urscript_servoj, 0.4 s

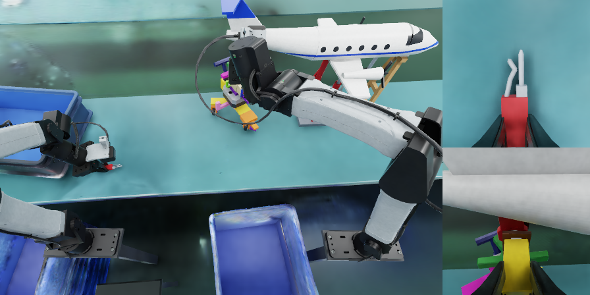R joints 50 111 100 -16 42 20, 437 -60 285, 94 7 -34, 6 -100 -3, 20. L joints 14 88 42 -44 20 90, 234 398 14, 9 -33 -94, -97 -24 -1, 17. Camera -85 -3 714, 49 1 -87, 1 -100 -1
servoj([0.8655, 1.9374, 1.7409, -0.2783, 0.7360, 0.3568]) # right
rq_move(203) # right
servoj([0.2360, 1.5363, 0.7385, -0.7655, 0.3507, 1.5630]) # left
rq_move(210) # left

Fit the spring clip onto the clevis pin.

rq_move(211) # right
servoj([0.0839, 1.5370, 0.8250, -0.7568, 0.3434, 1.2814]) # left
rq_move(249) # left
